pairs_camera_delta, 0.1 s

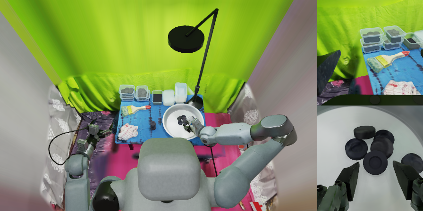R 195 123 1331, -27 -14 95, 80 -58 14, 48. L -309 86 1098, 24 -65 72, 97 21 -14, 101. Camera 1216, -1 -54 -84

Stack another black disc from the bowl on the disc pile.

R: position x=-2 y=+0 z=+5 rotation rx=-0.5 ry=-0.4 rz=+0.2 grip=-23
